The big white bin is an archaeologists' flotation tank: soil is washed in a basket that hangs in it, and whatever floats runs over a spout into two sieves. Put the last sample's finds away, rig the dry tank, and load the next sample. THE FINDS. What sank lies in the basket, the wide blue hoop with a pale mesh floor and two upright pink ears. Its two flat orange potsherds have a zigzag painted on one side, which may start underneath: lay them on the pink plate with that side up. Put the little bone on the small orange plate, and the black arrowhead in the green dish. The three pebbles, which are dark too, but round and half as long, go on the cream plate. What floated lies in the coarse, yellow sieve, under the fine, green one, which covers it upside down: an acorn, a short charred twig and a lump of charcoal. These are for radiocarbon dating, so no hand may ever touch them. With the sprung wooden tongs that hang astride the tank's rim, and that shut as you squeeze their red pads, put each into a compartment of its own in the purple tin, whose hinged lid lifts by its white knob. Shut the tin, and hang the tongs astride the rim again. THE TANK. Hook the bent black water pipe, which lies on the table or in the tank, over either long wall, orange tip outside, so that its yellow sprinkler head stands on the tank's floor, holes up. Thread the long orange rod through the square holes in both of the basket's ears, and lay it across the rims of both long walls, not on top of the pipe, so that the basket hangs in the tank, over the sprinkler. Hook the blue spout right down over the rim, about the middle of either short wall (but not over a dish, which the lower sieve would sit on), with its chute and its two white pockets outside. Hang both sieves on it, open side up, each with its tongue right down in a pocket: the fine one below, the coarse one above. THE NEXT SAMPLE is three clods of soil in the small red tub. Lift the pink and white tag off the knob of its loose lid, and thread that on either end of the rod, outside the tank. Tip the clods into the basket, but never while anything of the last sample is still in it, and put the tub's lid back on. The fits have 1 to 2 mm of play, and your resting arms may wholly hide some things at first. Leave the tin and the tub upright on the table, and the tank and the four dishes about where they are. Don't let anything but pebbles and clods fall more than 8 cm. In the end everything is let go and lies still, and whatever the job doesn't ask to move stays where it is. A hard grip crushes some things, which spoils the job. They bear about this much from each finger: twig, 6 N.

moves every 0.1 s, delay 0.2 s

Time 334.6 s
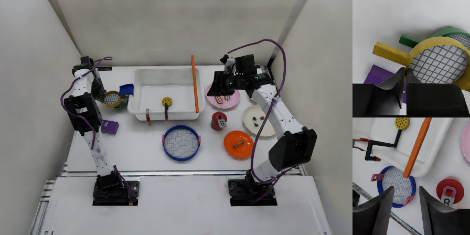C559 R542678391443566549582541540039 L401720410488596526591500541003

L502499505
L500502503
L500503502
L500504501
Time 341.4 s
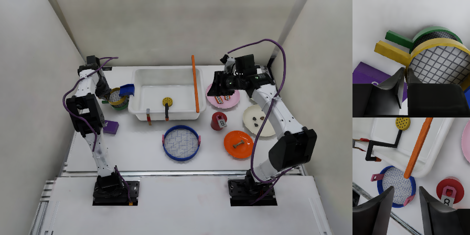C559 R542678391443566549582541540039 L408719411487595529590498544004

L500503502
L500502501
L500502501
L500499501
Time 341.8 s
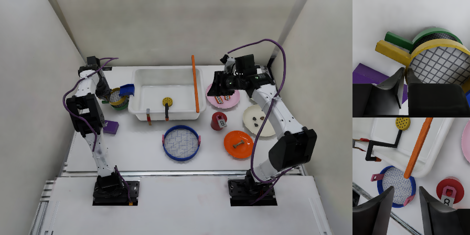C559 R542678391443566549582541540039 L408720412487595530589498545005

L500496500
L500493500
L499491500500501500496
L499490499
L499488499
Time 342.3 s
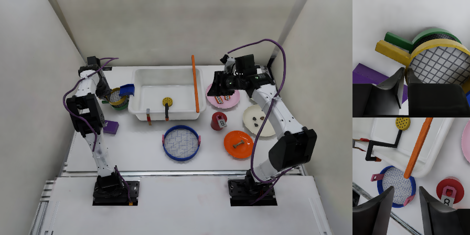C559 R542678391443566549582541540039 L408720412487595530589498545005

L499488499
L499488499
L499488499
L499488499
L499490500
L499493500
L499497500
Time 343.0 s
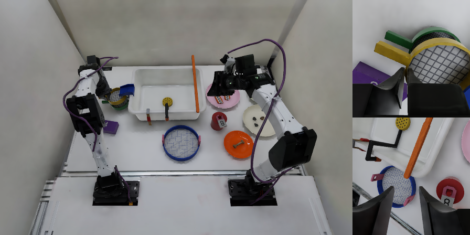C559 R542678391443566549582541540039 L408719412487595529589498545004

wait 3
L501497500502499502497
L501495499504498505497
L500495499504498505497
L499496499504497505497
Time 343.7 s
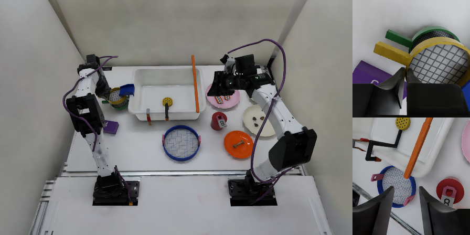C559 R542678391443566549582541540039 L408718412487595529589498545004

L499497499502498504497
L499499500502498502497
L499499500502498502497
L499499500502498502497
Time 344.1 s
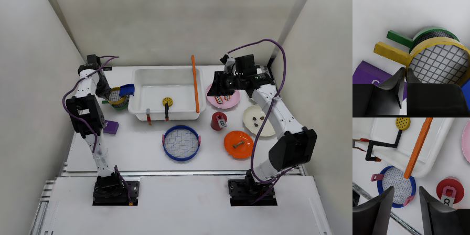C559 R542678391443566549582541540039 L408717412485594531589500545004

L499499499501498502497
hold
hold
hold
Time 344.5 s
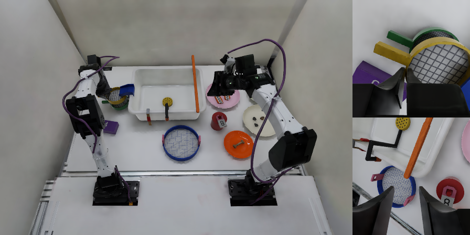C559 R542678391443566549582541540039 L408717412483593532589500545004

hold
hold
hold
L499499502501499501497
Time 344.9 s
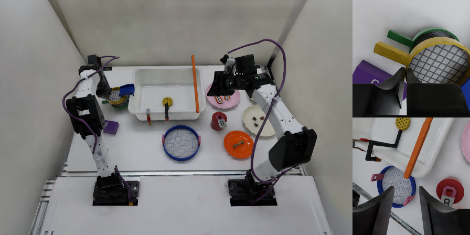C559 R542678391443566549582541540039 L409717411483593532589501546004

L499498502
L499501503
L499503503
L499503503
L499503502
L498501502
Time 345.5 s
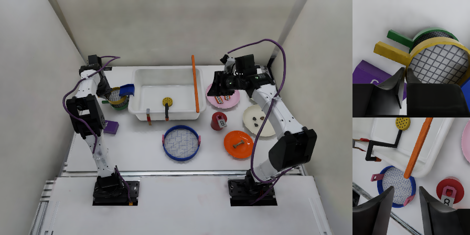C559 R542678391443566549582541540039 L409717412482593532589501546004

L498501501
L498500501
L499500501
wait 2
L499503501501500502497
L499506502
L499508501
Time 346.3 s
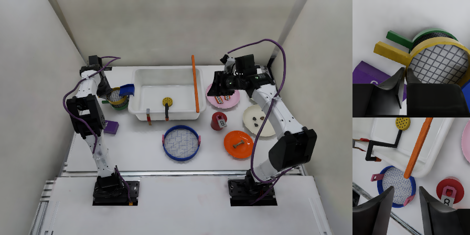C559 R542678391443566549582541540039 L409718412482593532589501546004

L499507501500501503497
L499505501
L499502501
hold
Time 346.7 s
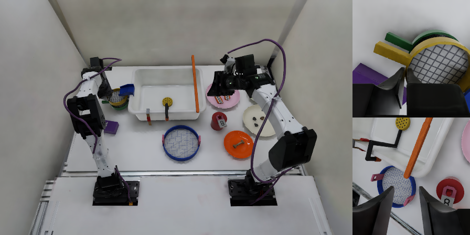C559 R542678391443566549582541540039 L409720412481592533589502546004

hold
hold
hold
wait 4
L499502499
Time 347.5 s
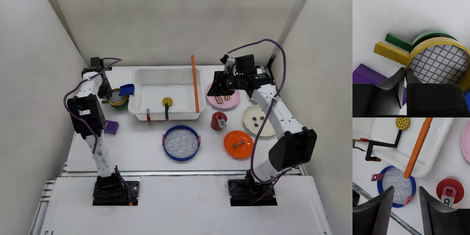C559 R542678391443566549582541540039 L409720412480592533589503546004

L499502499
L499502499
L499502499
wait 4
L500501499500499500540
L500501499500499500540
L501500499500500499540
L506498501500501496510
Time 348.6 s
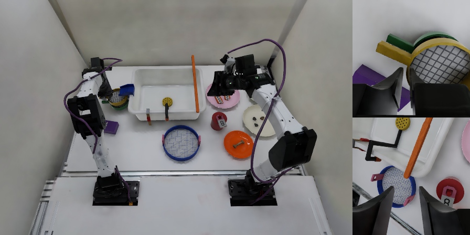C559 R542678391443566549582541540039 L408720412477592533588505546025

L508499501500502495505
L509498501500502495500
L508498501500502495500
L506498501500501496500
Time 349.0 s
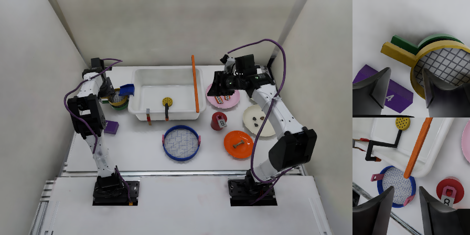C559 R542678391443566549582541540039 L407721412475591532588507547050

R499501500499501499500 L505493500
R499501501498501497500 L504487501
R499501502498502496500 L503484501500501500500
R499501503497503496500 L502482500
